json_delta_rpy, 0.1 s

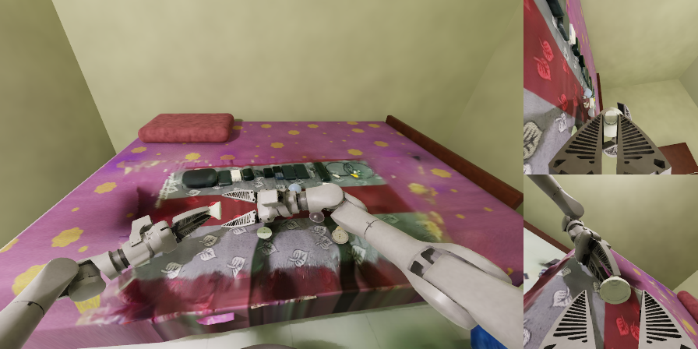R 569 143 132, 12 96 -26, 82 5 58, 90. L 558 210 127, 62 -78 8, -15 -3 99, 24. Base. Camera 44 24 615, 84 0 -54, 0 -100 0

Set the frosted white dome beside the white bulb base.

{"right": {"position": {"x": 0.9, "y": -5.7, "z": 2.8}, "rotation": {"roll": -0.2, "pitch": -0.3, "yaw": 0.0}, "grip": 0.76}, "left": {"rotation": {"roll": 0.4, "pitch": -0.1, "yaw": -0.2}, "grip": 0.16}}
